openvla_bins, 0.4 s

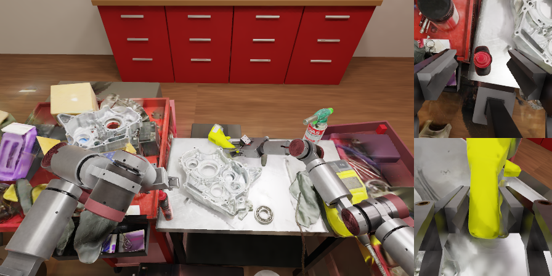R 102 41 1071, -55 2 83, 69 -56 47, 32. L -149 160 759, -4 33 94, 99 -12 8, 58. Camera 857, -1 -66 -75

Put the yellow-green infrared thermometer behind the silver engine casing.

128 127 128 129 129 128 138 128 128 128 128 128 128 185
